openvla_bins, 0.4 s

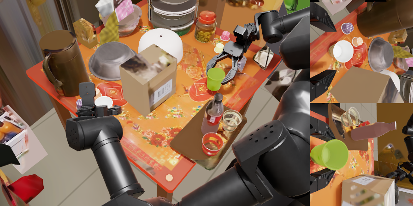R 259 -103 1159, -57 82 -2, -75 -51 43, 72. L -205 23 1037, -5 -11 99, 100 -6 5, 98. Camera 921, 0 -63 -78

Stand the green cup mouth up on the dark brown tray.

124 158 102 126 103 99 169 128 128 128 128 128 128 233
